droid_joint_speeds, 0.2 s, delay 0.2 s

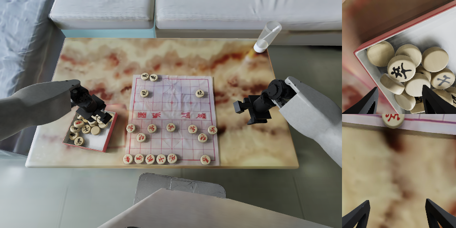R joints -26 -52 50 102 25 -25 80, 468 -225 139, -7 13 -99, 97 23 -4, 67. L joints 24 75 -62 -101 -23 2 59, 395 445 86, -2 2 -100, -89 45 2, 53. Torso joints -485. Base. Head 8 68. Camera 154 66 822, 37 5 -93, 15 -99 0

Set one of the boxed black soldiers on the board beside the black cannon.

[0.00, 0.00, 0.00, 0.00, 0.00, 0.00, 0.00, 0.24, 0.00, -0.02, -0.01, 0.02, -0.01, 0.00, 0.00, 0.42, 0.000, 0.000, 0.000, 0.00, 0.00, 0.00]
